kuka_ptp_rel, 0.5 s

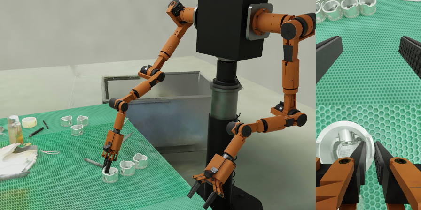R joints 134 -92 -101 -28 7 49 -4, 607 -203 46, 40 7 -92, 19 -98 1, 10. L joints -80 -88 105 -100 17 44 -21, 559 391 174, 75 0 -67, -1 -100 -1, 72. Torso joints 139. Base. Camera 1275 1103 913, -57 -75 -34, -80 60 0

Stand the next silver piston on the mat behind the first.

R: PTP_REL {A1 -0.24, A2 -0.01, A3 0.14, A4 -3.18, A5 0.04, A6 2.13, A7 0.22}
R: GRIP(27.3)
